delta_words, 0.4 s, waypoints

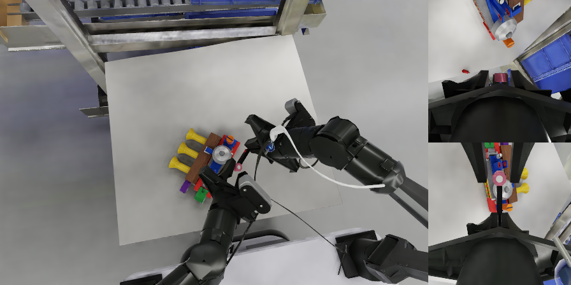R 94 613 165, -47 86 19, -66 -49 57, 4. L 53 602 105, 27 54 80, -66 -50 56, 31. Camera 750, 1 96 27, 100 -1 0

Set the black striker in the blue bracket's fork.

R right 0 tipaway 0 close 4 L right 2 down 4 away 7 ccw 1 close 1
